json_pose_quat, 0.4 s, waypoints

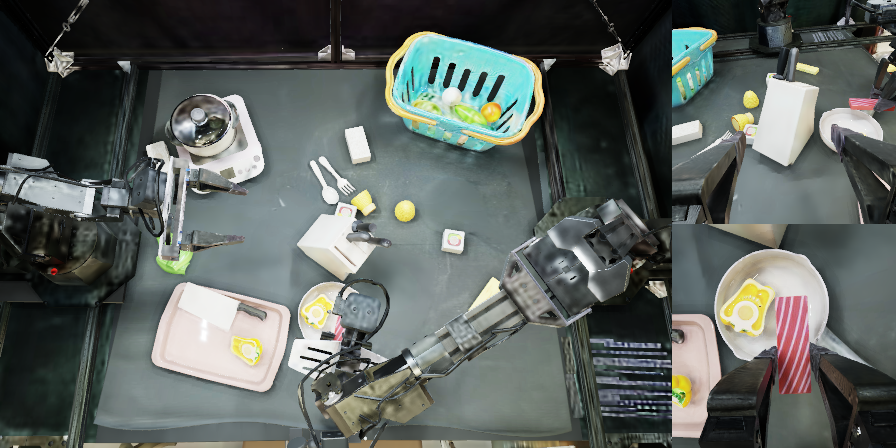R -166 -8 77, 50 0 -86, -23 -96 -13, 23. L 9 149 189, -2 -97 -22, -100 3 -5, 68. Camera -261 -1 903, 33 0 -94, 0 -100 0
{"right": {"position": [-0.166, -0.008, 0.077], "rotation": [0.034, -0.957, 0.129, -0.259], "gripper": 0.023}, "left": {"position": [0.009, 0.149, 0.189], "rotation": [0.434, 0.533, -0.573, 0.447], "gripper": 0.068}}

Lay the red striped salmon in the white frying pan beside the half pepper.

{"right": {"position": [-0.150, -0.009, 0.062], "rotation": [0.026, -0.949, 0.170, -0.263], "gripper": 0.000}, "left": {"rotation": [0.435, 0.532, -0.573, 0.447]}}
